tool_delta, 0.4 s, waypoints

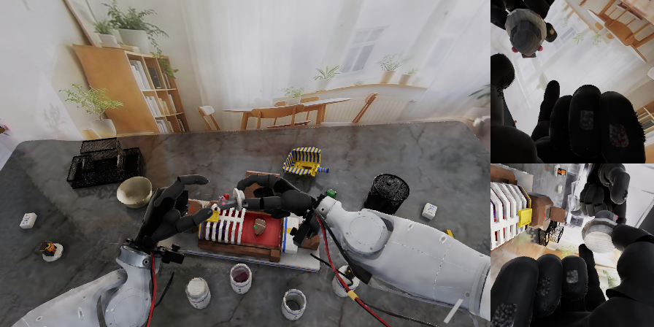R -14 507 348, -93 -28 -23, 34 -41 -85, 32, tips -18 -126 218, -3 -162 200, -6 -114 116, 1 -118 100, 4 -112 83. L -88 492 339, 98 -13 14, -17 -25 95, 47, tips -27 139 199, -17 193 193, -14 134 98, -5 130 90, 3 129 80. Camera 711, -1 75 66, 100 2 0

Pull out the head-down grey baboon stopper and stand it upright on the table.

R491490506498488502468t500500500i500500500m500500500l500500500 L495501496496491501502t500500500i500500500m500500500
